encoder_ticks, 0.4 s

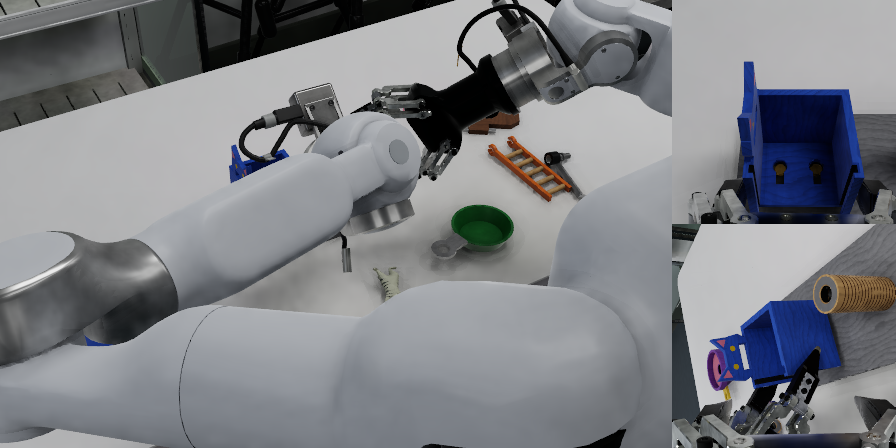R joints -24 42 -12 104 153 -26 42, 530 -25 122, 38 76 -53, -23 -48 -85, 88. L joints -11 -54 62 -108 -114 9 -70, 576 54 56, 71 -6 -70, -8 -100 1, 72. Camera -211 454 807, 64 -39 -66, -52 -85 0
1776,2521,1916,3228,3792,1754,2531,88,1920,1430,2748,816,753,2145,1256,72

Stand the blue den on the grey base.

1776,2521,1916,3228,3792,1754,2531,88,1908,1427,2768,821,749,2132,1264,31
